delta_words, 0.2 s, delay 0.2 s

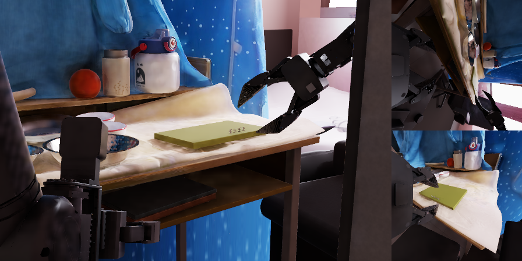R 108 197 951, -69 64 35, 57 77 -28, 58. L -115 305 666, 8 38 92, 100 0 -9, 80. Camera 363, 0 23 97, 100 0 0

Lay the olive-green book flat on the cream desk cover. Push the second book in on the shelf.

R right 20 up 49 near 14 tipnear 1 tipright 1 open 22 L right 0 close 1
